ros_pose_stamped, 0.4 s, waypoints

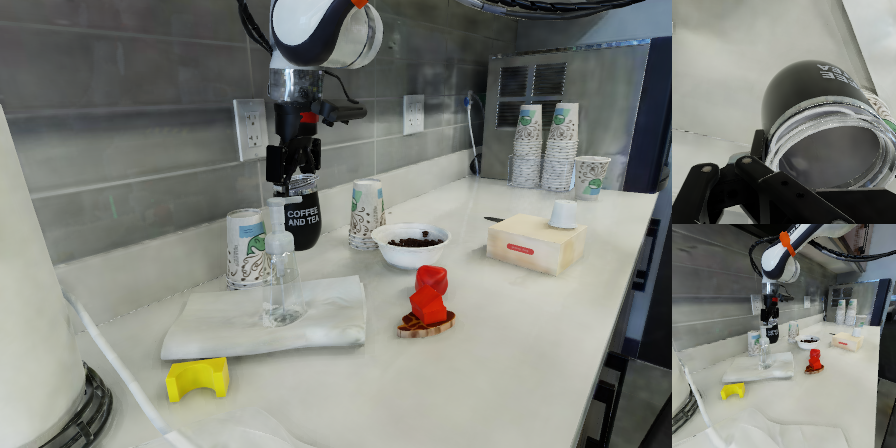R 656 185 147, 8 5 -100, -47 88 1, 82. Camera 71 535 314, 76 -57 -31, -61 -79 -4
pose: {position: {x: 0.6558, y: 0.1849, z: 0.1474}, orientation: {x: -0.241, y: 0.969, z: 0.015, w: 0.047}}
gripper: {position: 0.0821}

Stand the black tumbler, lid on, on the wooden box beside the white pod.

pose: {position: {x: 0.5706, y: 0.0515, z: 0.1788}, orientation: {x: -0.117, y: 0.992, z: 0.007, w: 0.047}}
gripper: {position: 0.0421}
